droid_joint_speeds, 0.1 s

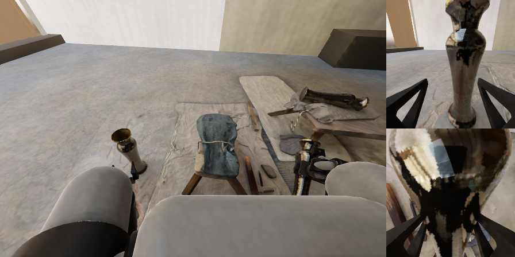R joints 24 31 36 -112 41 66 8, 377 -490 161, 40 -24 -88, -45 -89 3, 74. L joints 29 11 22 -74 24 -52 -24, 403 406 169, 96 23 18, 23 -97 1, 90. Torso joints 72. Base. Camera 64 60 783, 70 0 -71, 0 -100 1

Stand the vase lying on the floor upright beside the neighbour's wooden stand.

[0.28, -0.19, 0.18, -0.30, -0.05, -0.59, 0.00, 0.63, -0.03, 0.04, 0.02, 0.08, 0.10, 0.00, -0.08, 0.00, 0.000, 0.000, 0.000, 0.00]
